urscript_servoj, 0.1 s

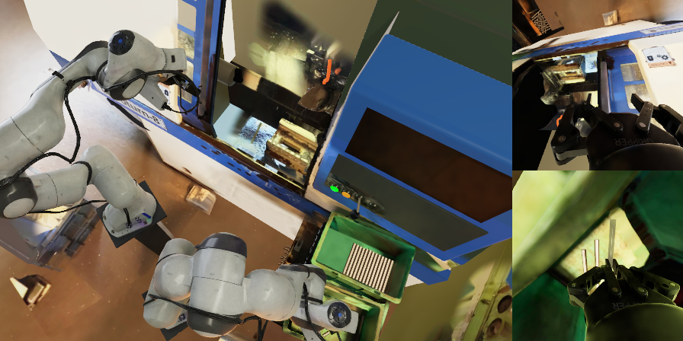R joints -48 17 2 -138 3 157 -41, 354 -566 39, 4 -1 -100, 14 99 0, 12. L joints 5 -52 2 -143 4 117 -7, 380 273 477, 43 7 -90, -21 98 -2, 88. Camera 135 -458 1417, 24 34 -91, 82 -58 0
servoj([-0.8295, 0.3017, 0.0357, -2.4115, 0.0466, 2.7425, -0.7214]) # right
rq_move(222) # right
servoj([0.0905, -0.9042, 0.0435, -2.4926, 0.0658, 2.0480, -0.1292]) # left
rq_move(0) # left

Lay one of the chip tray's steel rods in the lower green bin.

servoj([-0.8253, 0.3511, 0.0395, -2.3637, 0.0392, 2.7421, -0.7327]) # right
rq_move(182) # right
rq_move(1) # left
